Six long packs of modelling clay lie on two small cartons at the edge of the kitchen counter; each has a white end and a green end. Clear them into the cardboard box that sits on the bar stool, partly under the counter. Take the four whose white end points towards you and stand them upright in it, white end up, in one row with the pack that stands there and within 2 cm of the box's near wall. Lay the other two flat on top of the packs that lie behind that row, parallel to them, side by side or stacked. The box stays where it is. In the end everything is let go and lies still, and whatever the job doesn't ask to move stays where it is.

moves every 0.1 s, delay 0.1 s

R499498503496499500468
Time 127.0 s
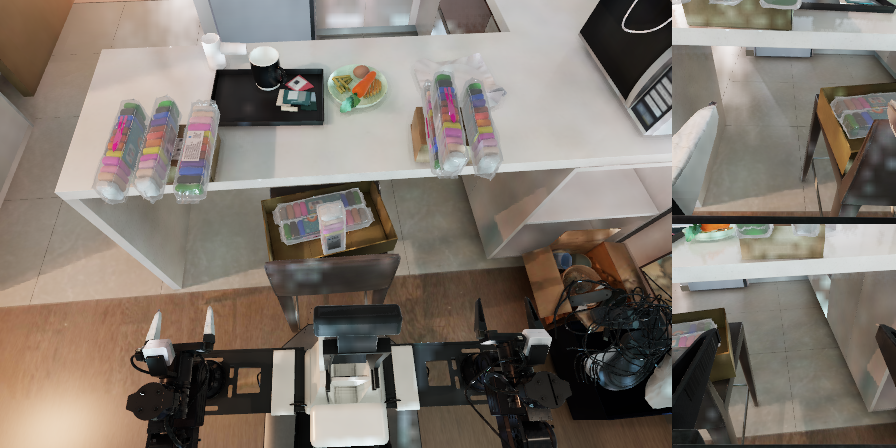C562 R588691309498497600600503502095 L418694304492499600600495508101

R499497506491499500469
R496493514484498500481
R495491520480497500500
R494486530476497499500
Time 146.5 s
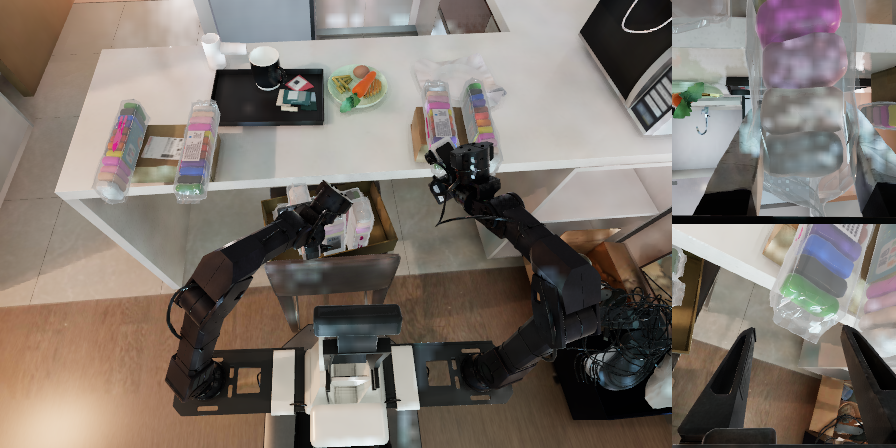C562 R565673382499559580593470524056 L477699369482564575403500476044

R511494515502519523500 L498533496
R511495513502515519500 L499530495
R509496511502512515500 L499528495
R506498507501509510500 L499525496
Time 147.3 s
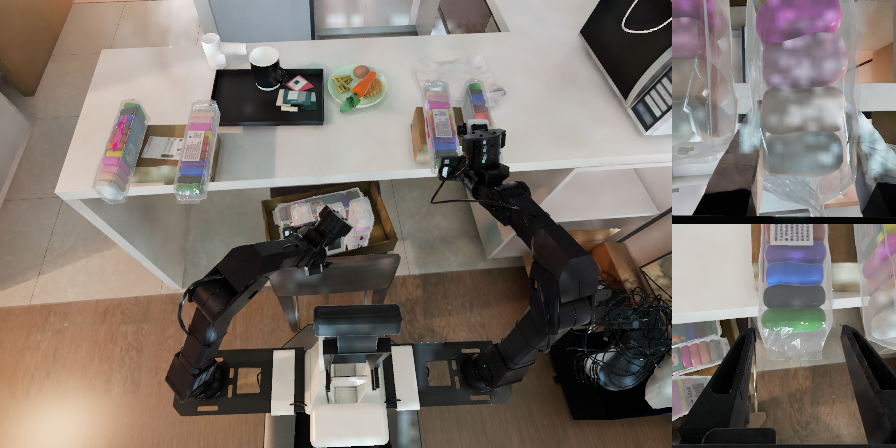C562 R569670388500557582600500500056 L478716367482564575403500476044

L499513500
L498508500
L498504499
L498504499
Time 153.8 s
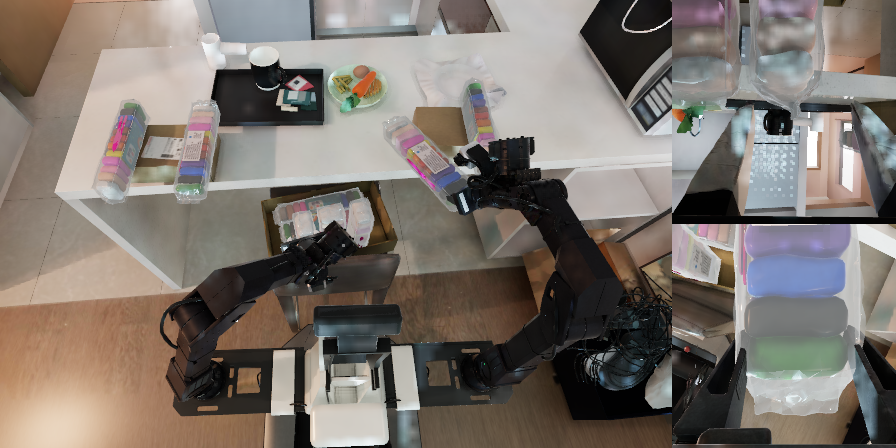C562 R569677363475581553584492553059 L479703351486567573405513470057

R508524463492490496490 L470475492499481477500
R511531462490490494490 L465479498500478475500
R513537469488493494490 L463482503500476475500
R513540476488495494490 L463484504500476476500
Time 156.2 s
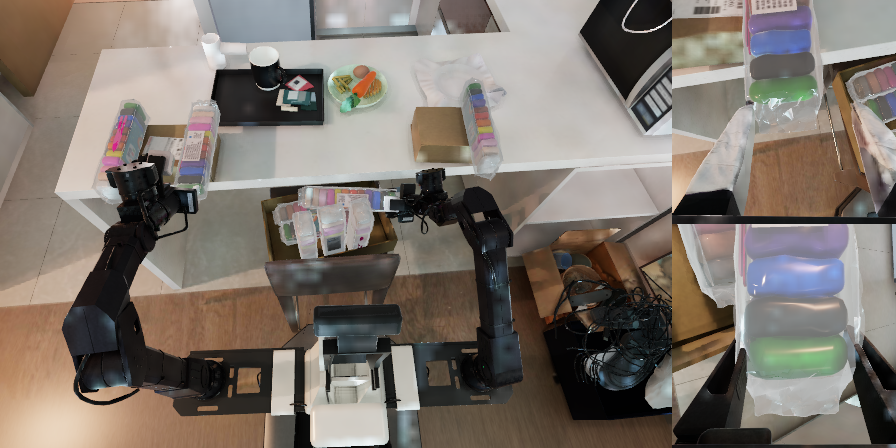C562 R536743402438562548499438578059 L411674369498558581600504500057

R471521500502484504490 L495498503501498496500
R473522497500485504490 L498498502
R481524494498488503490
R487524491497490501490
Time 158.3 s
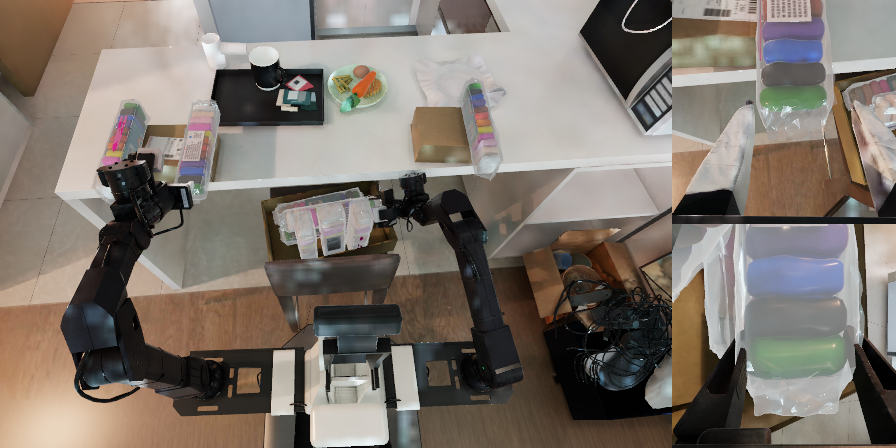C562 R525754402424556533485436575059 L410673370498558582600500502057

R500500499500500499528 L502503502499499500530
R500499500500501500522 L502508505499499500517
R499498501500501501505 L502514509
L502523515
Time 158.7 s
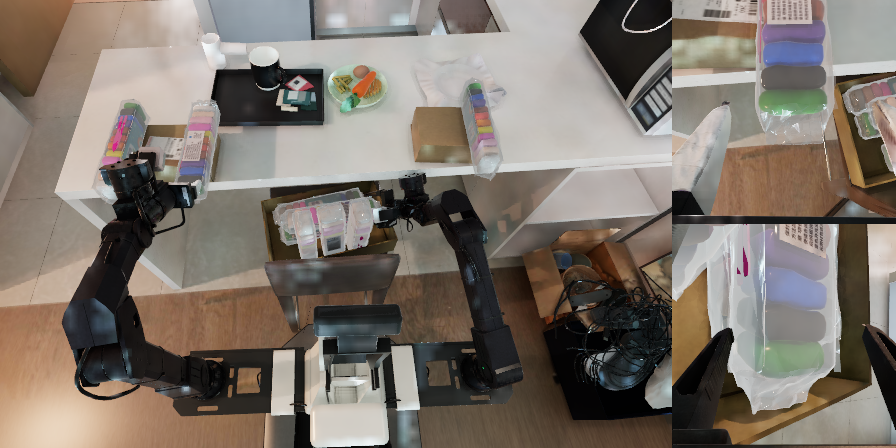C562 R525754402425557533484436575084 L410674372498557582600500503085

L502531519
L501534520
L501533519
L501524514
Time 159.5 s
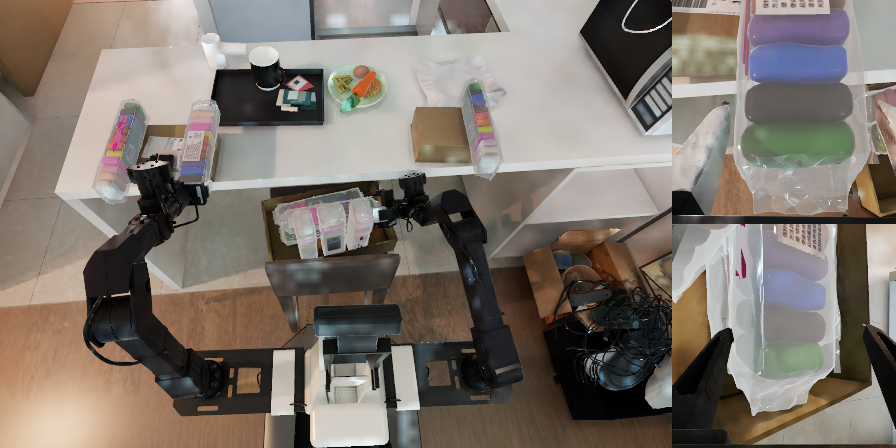C562 R525754402425557533485436575084 L410690382498558581600500503085

hold
L501501500500500500460
L501501501500500500460
L501502501500500500460
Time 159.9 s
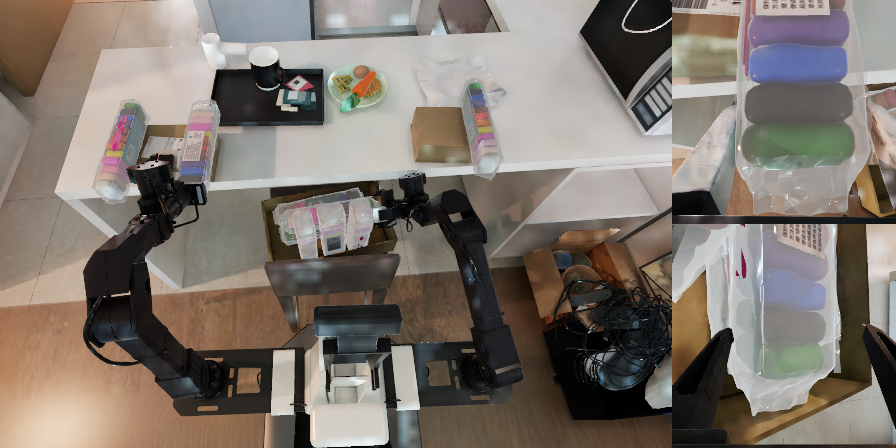C562 R525754402425557533485436575084 L410689382498558582600500503063

L501502500500501500460
L501501501500501500460
L500501501500500500460
L500495498500500500460
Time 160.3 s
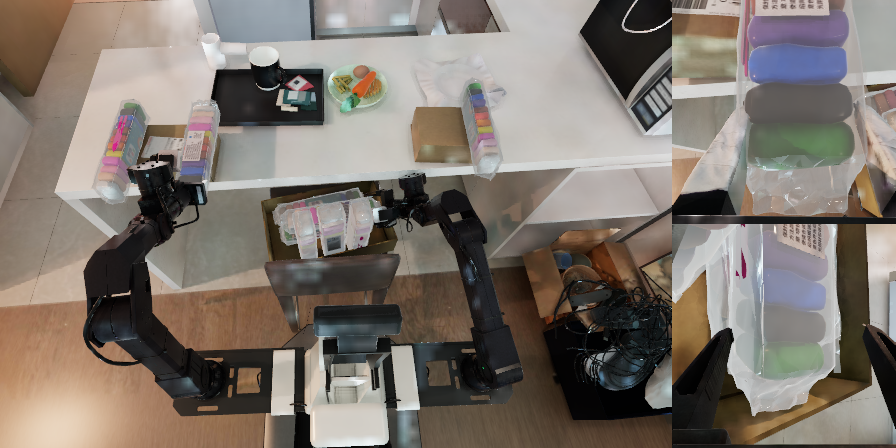C562 R525754402425557533485436575084 L410690382498558582600500503060

L500489496500500501460
L500479493
L501471491
L501471493
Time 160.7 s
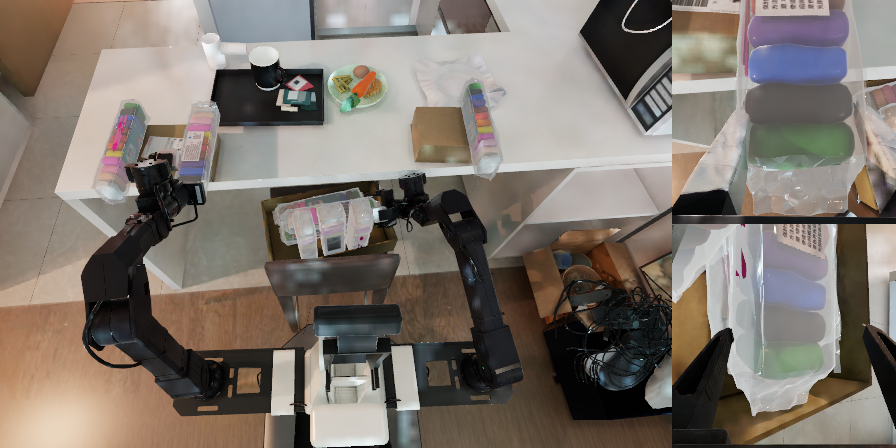C562 R525754402425557533485436575084 L410687380498561579600499503060

L500473497504500500490
L500480500504500500490
L500486502504500501490
L500490502503501501490
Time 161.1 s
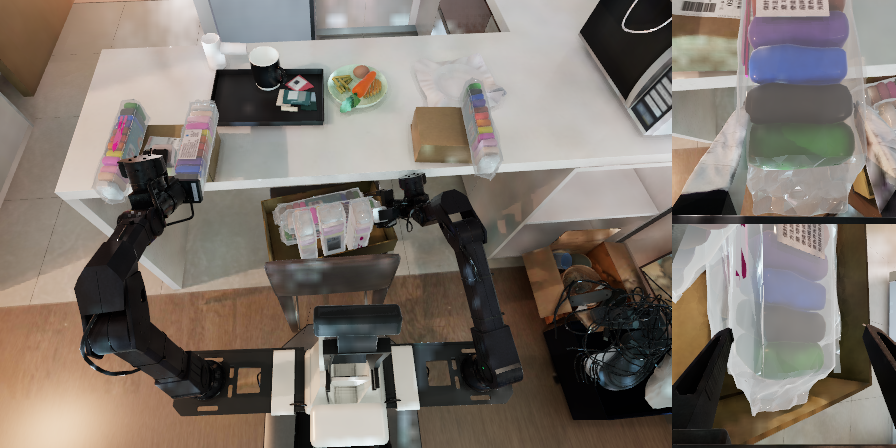C562 R525754402425557533485436575084 L411682379498561579600500503060

L500490502503501500490
L499490502503500501490
L499490502504500501490
L500492502503500500490
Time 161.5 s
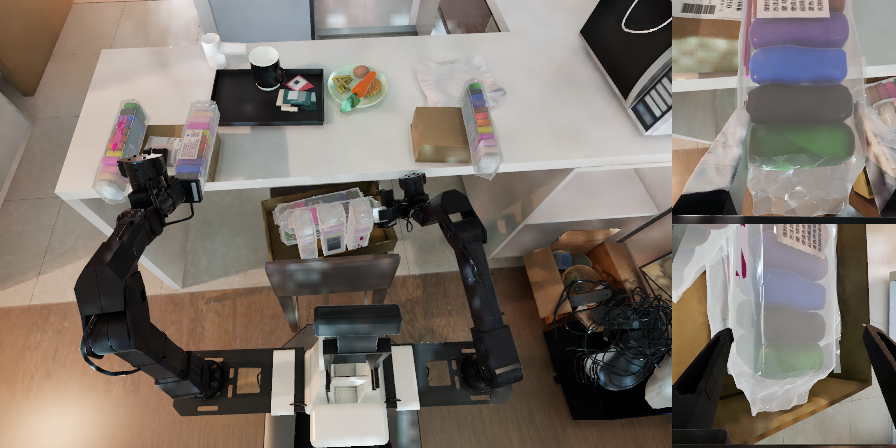C562 R525754402425557533485436575084 L411681379498560580600500503059

L500495501
L500498500
hold
hold
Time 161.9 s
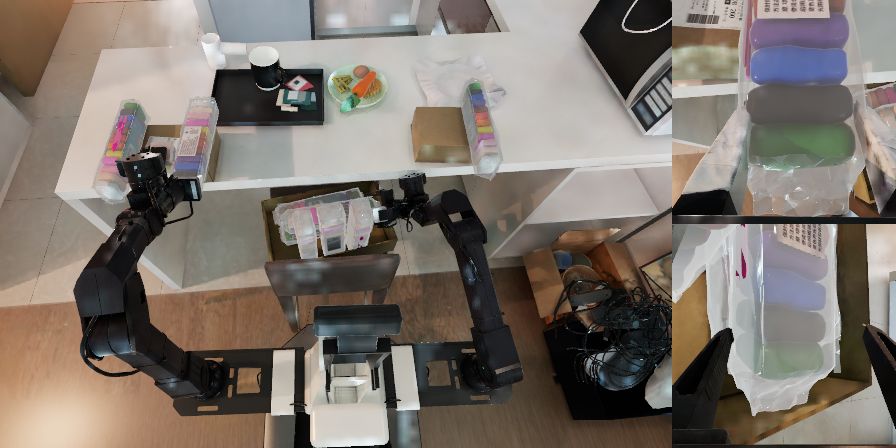C562 R525754401425557533484436575084 L411680379499559581600500502059

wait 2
R506493497501499499500 L502498491500504501490
R513487493 L505496482500507502490
R518474483496502501500 L510495469499513502490
R522465475492504503500 L514495460499517502490
R524453473490507503500 L515500454498518501490
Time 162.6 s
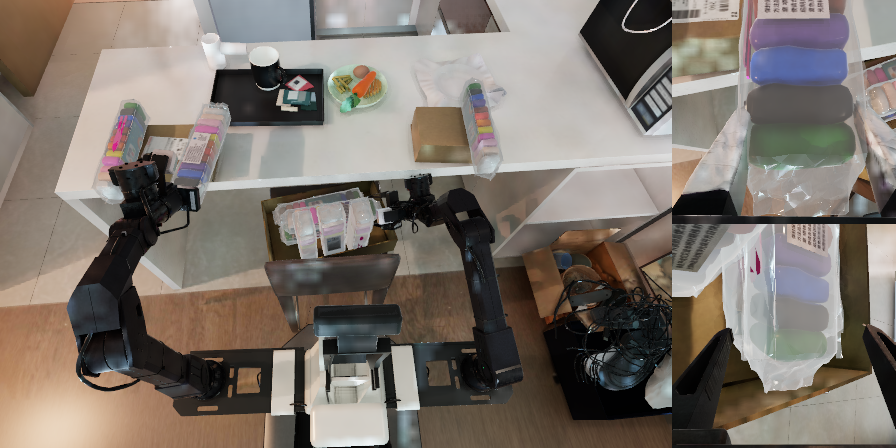C562 R531746393425559530487443581084 L416679367514560579598503481059

R526446475489511502500 L515503453497519501490
R526437484493516502500 L514512452495517500490
R527432492495519501500 L513519452493516499490
R527430497498521501500 L511529454489514498490
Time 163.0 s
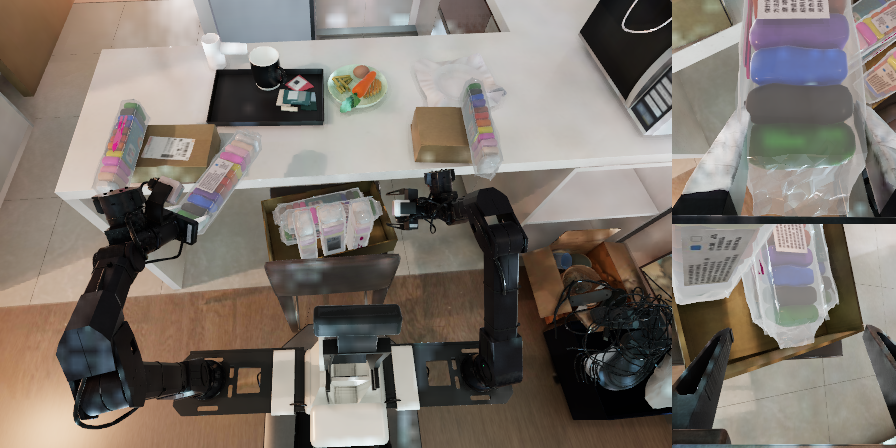C562 R540728388430562536505454589084 L422682350530564571591503459059

R527430501500522502500 L509535457486511497490
R528433502501522503500 L505538469485508497490
R529434503502522504500 L503538479486505497490
R531435504504523505500 L500540493486504499490
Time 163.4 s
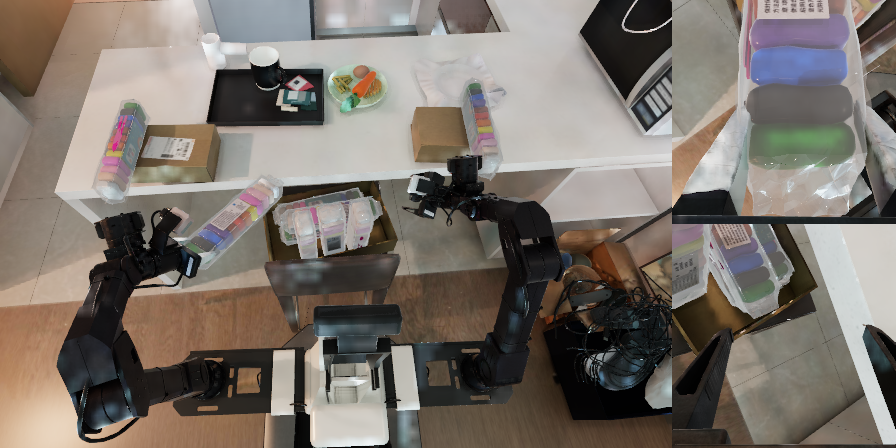C562 R551704388443561554535458584084 L424695338539573556585494448059

R531434504505524506500 L499545501486504500490
R534439503504524507500 L500545513489505500490
R536442503504524508500 L503544519491506500490
R541449502503526510500 L508543530496509499490
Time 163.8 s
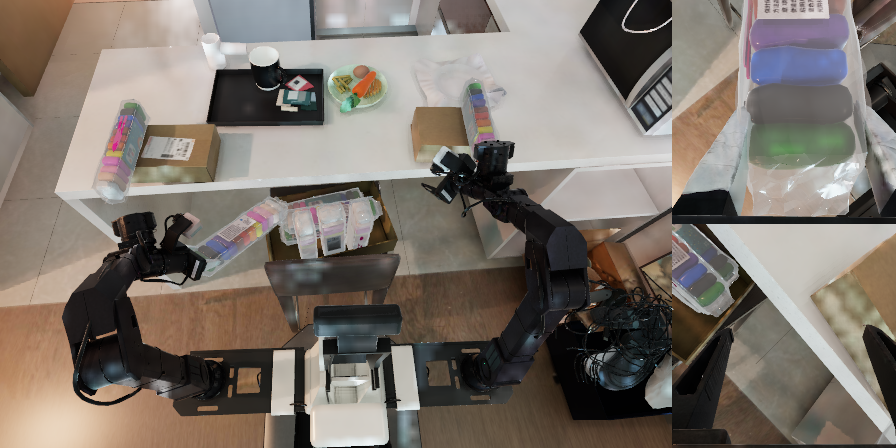C562 R566680391462554575569463562084 L423712344541580543581489443059

R542455500502526511500 L512542537500510498490
R543467497499527512500 L521541544505513496490
R543476496497527514500 L526541549508516496490
R541486494495526514500 L533538549512518496490
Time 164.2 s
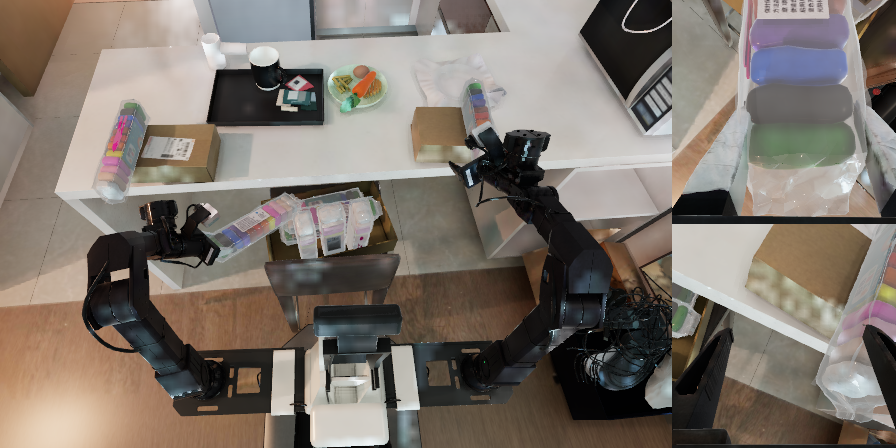C562 R582670390483552583593481531084 L430725363551574544569495428059

R539491494494525513500 L536536546514518497490
R531495494495520511500 L541531541516520499490
R525497495497517509500 L543527538518521500490
R517500496498512506500 L547522532520521501490
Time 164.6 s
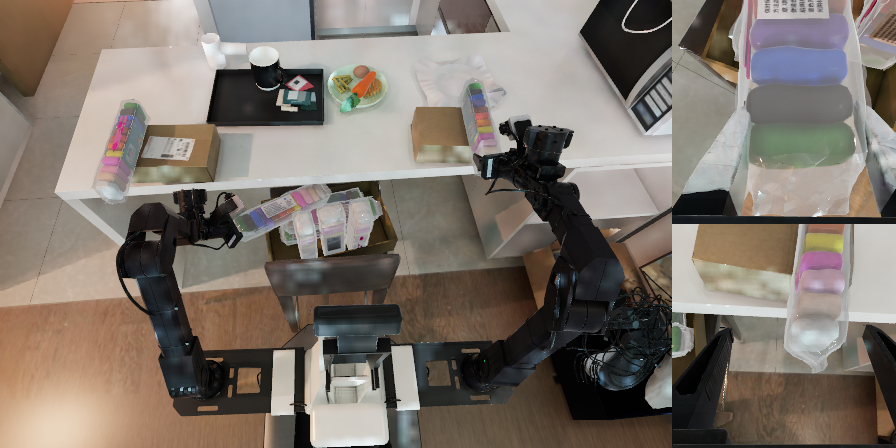C562 R593669389496557582600497507084 L443734379561563547550514415059

R512500496498507504500 L548519527521521502490
R506498498499503502500 L545516517517519502490
R504497499 L541515511514517501490
R502498500 L530515505509512499490
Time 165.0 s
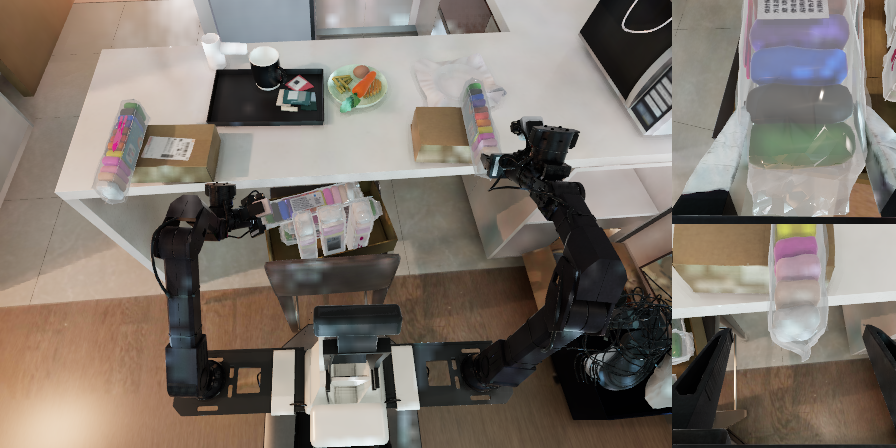C562 R595669388499558581600500501084 L461739389572552546525542413059

R502499500 L522517502505509498490
R502499500 L509518500501505499490
R502499500 L502516500
L500510499
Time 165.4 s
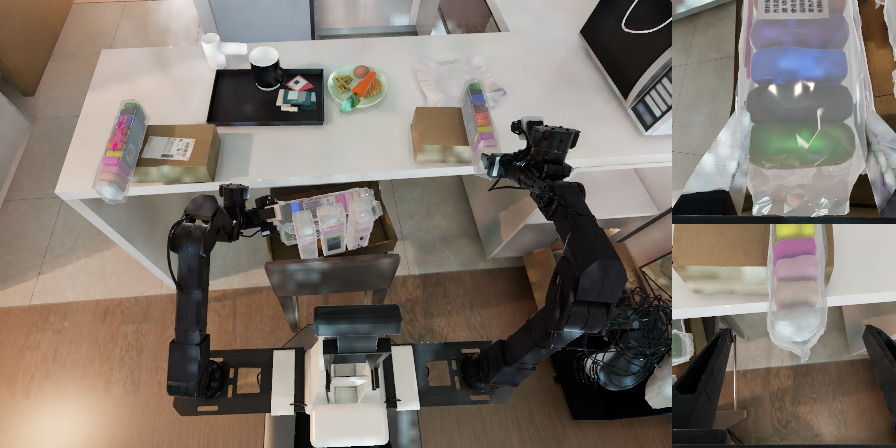C562 R595669388499558582600500501084 L465743390575550543520545413059

L499507498
L499505497
L499505497
L499505497
L499505498
L499504498
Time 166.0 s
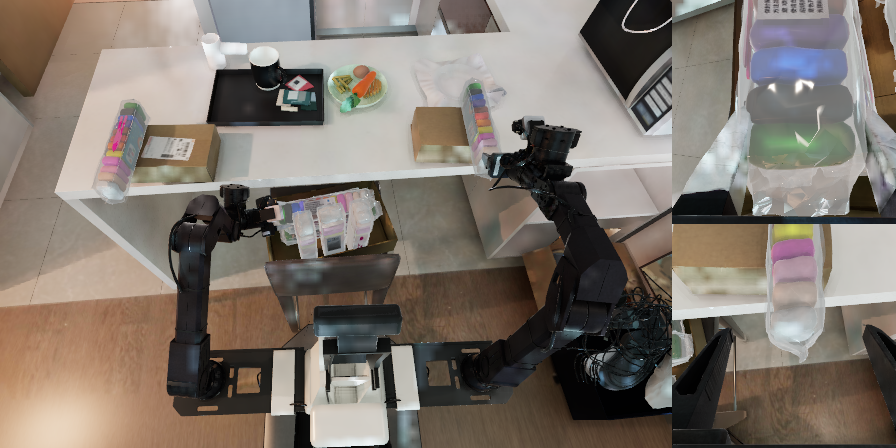C562 R596668388499558582600500501084 L465744390575549543520545413059

L500502498
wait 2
R501507505500501500485 L500501500500499500528
R501513509500501500485 L500501500500499500528
R501523516499501500491 L500501499500500500523
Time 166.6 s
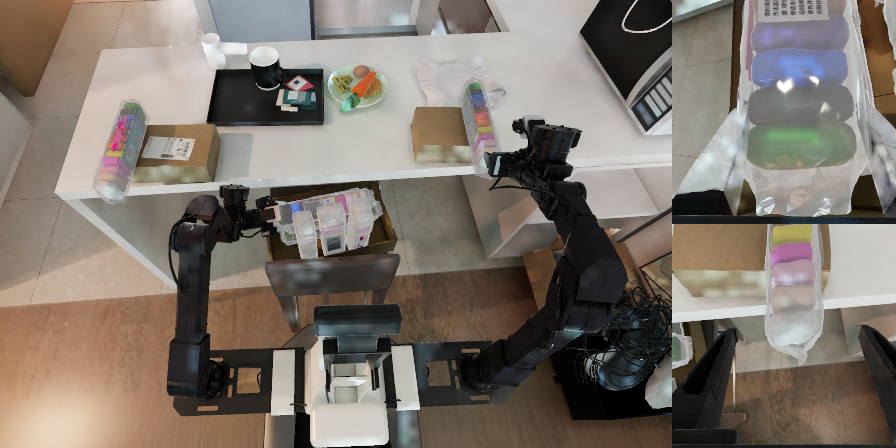C562 R596668389500556583600500500072 L464744390576549543520545413081

R501535520497501500500 L500500500500499500506
R501537522497500500500
R499535520497500500500
R498526515
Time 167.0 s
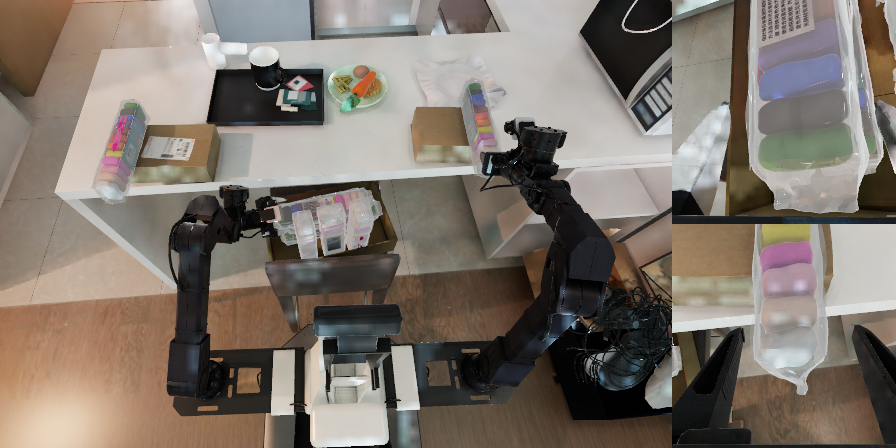C562 R597680398501558582600499499070 L464744390575549544521545413086

R498519510
R499511505
R499506502
R498504501
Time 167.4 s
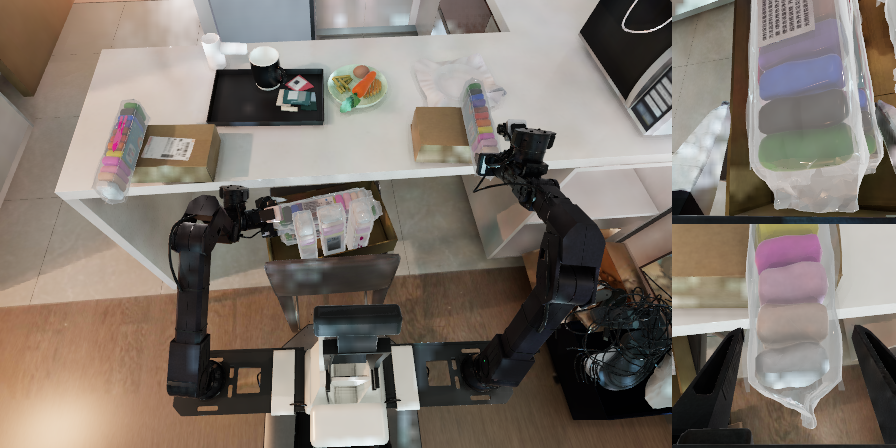C562 R597683400501558581600499499070 L464744390575549544521545413086

R498503501
R498503500
R499503500
R499503500
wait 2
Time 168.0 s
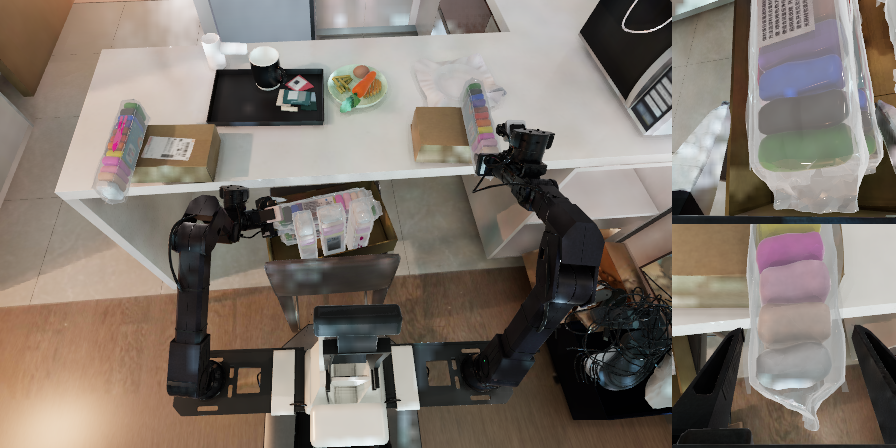C562 R597684400501558581600499499070 L464744390575549544521545413086

hold
hold
hold
R500500500499499501460
R500501501499499501460
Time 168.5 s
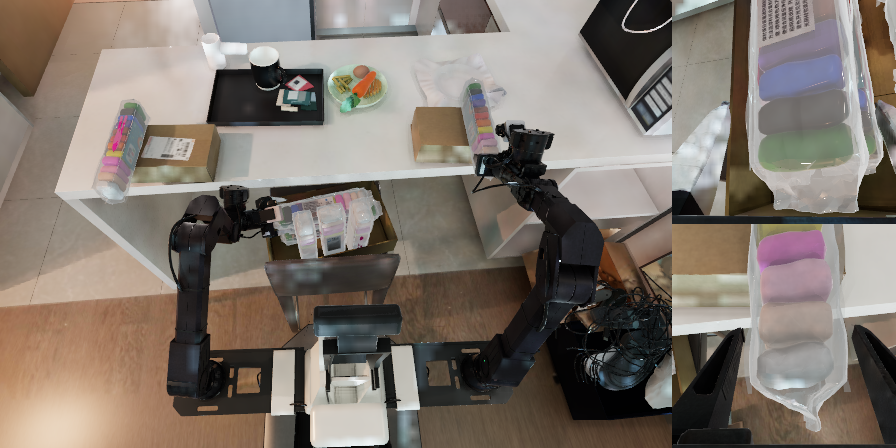C562 R596684400501559581600500499056 L464744390575549544521545413086

R501502501499500501460
R500500501499499501460
R500500501499499501460
R500501501499499500460
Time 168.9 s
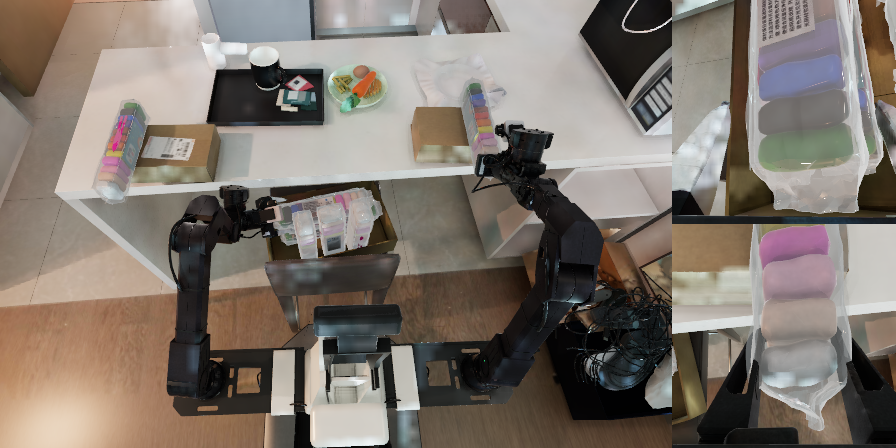C562 R596685400500560580600500499042 L464744390575549544521545413086

R500494499500499500460
R500488496500500500460
R500478493
R500470491
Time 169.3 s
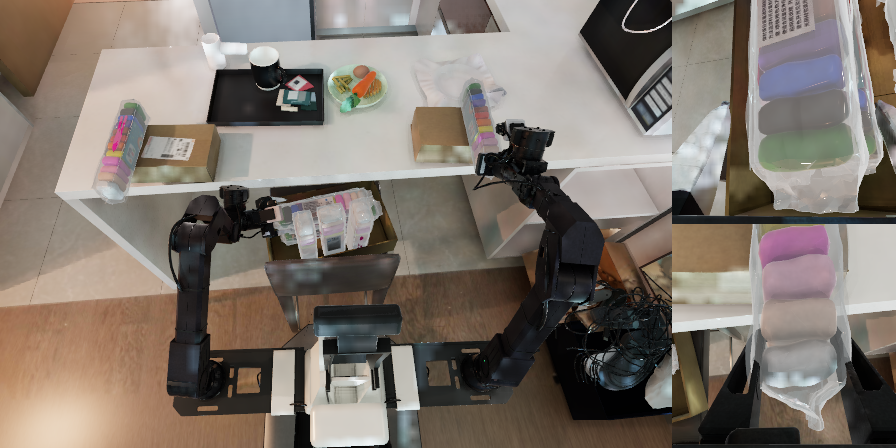C562 R596683398500562578600501499042 L464744390575549544521545413086

R501470492
R501473495503500500490
R502478499504500500490
R501482501505500499490
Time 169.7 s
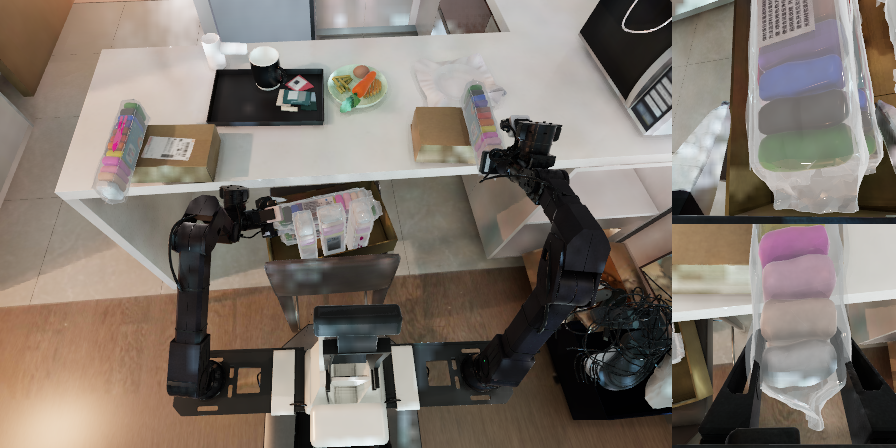C562 R596679396500564577600501500042 L464744390575549544521545413086

R501484501505500499490
R501485501505500499490
R501485501504500499490
R501485501504500500490
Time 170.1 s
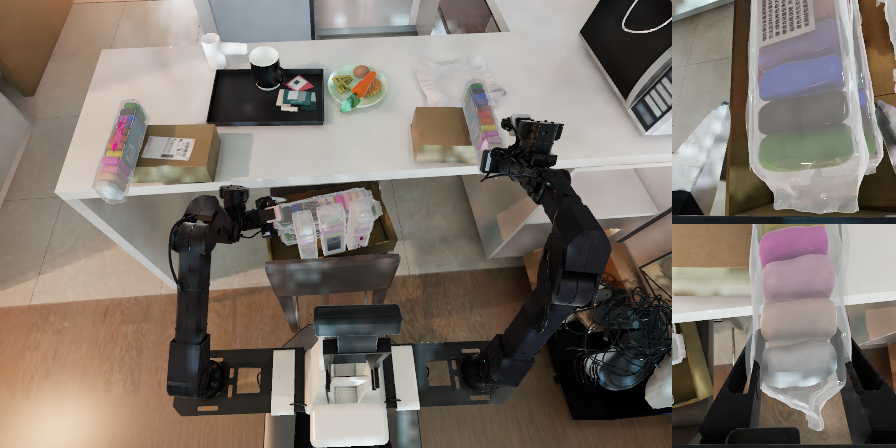C562 R596678396500564577600501500042 L464744390575549544521545413086

R501488501504500500490
R501492500
R500497500
hold
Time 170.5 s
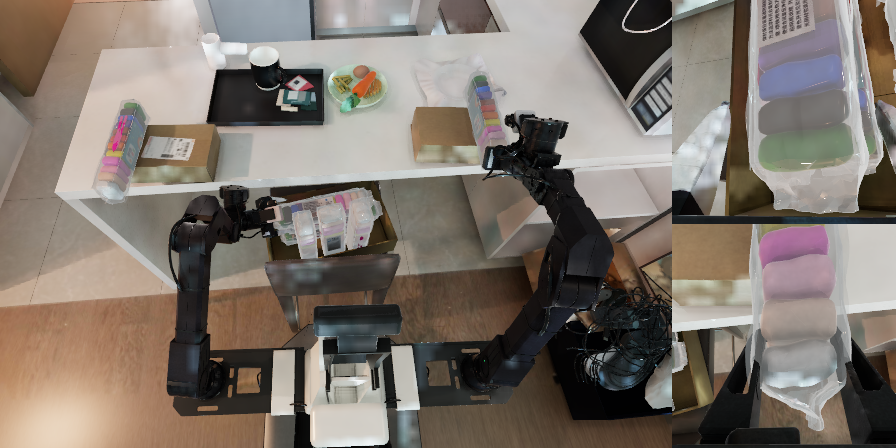C562 R596675397500561580600501499042 L464744390575549544521545413086

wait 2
R498498497499497497490 L494493496
R496494494499494494490 L487487492
R492488489499489488490 L479476483497499498500
R489481486500485483490 L473469476494498497500
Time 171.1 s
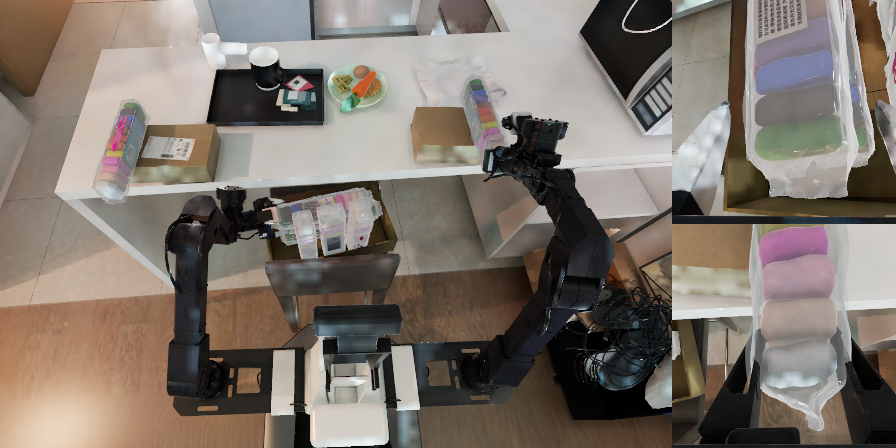C562 R595674393499563578599488511042 L460740385576550542522541411086

R485478483500482480490 L463459476492493495500
R483477482500479478490 L456450480491489494500
R482477482500478477490 L449444488493485495500
R482477483501478477490 L448441494496482495500
